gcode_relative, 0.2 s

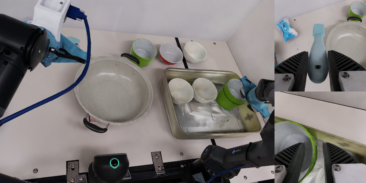R 225 -549 99, 29 -51 -81, -94 -33 -13, 29. L 273 174 300, 64 -26 -73, -37 -93 0, 30. Camera -107 193 734, 48 -35 -80, -18 -94 30

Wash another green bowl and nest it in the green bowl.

T1 G91 G1 X0.5 Y0.0 Z-2.8 A0.0 B0.0 C0.0 S30.1
T2 G91 G1 X0.0 Y0.0 Z0.0 A0.0 B0.0 C0.0 S0.0
